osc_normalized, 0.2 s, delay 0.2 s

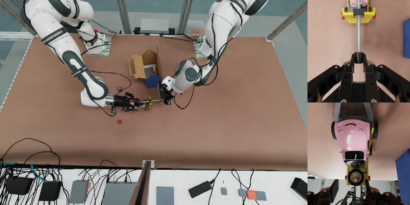R 569 -87 112, -9 86 -50, -99 -11 -1, 52. L 537 96 102, 3 -32 -95, -99 -13 1, 20. Camera 839 28 932, -32 0 -95, -2 100 1

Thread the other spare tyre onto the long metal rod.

[-0.033, -0.042, -0.006, -0.014, -0.199, 0.125, -0.17, 0.000, 0.000, 0.000, 0.000, 0.000, 0.000, 1.00]
